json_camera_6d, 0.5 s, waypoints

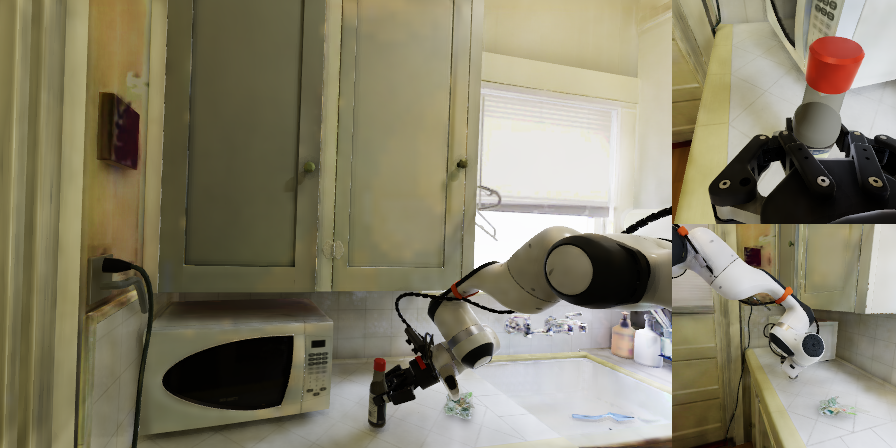R 105 450 852, -90 44 -1, -2 -1 100, 48. Camera 529, 5 -100 0
{"arm": {"position": [0.105, 0.450, 0.852], "rotation": [-0.438, -0.899, -0.016, -0.016, -0.010, 1.000], "gripper": 0.048}}

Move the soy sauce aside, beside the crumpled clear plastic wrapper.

{"arm": {"position": [0.110, 0.426, 0.848], "rotation": [-0.436, -0.900, -0.011, -0.020, -0.003, 1.000], "gripper": 0.007}}
